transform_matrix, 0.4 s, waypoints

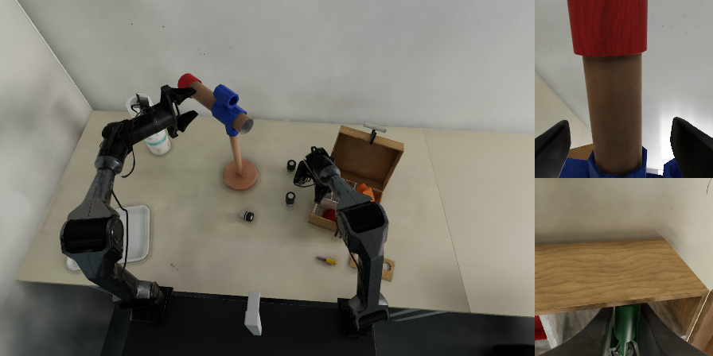R 404 -227 69, 11 -32 -94, 93 -29 21, 17. L 487 206 365, 75 -63 -20, 17 -11 98, 73. Camera -97 -41 1021, 48 2 -88, 6 -100 1
right matrix: 0.343 0.933 0.111 0.404 0.902 -0.293 -0.317 -0.227 -0.263 0.209 -0.942 0.069; gripper: 0.017
left matrix: 0.645 0.169 0.745 0.487 0.764 -0.114 -0.635 0.206 -0.022 0.979 -0.203 0.365; gripper: 0.073

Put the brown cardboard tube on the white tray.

right matrix: 0.341 0.933 0.114 0.401 0.903 -0.292 -0.315 -0.216 -0.260 0.211 -0.942 0.094; gripper: 0.030
left matrix: 0.645 0.167 0.746 0.487 0.764 -0.117 -0.634 0.206 -0.019 0.979 -0.203 0.365
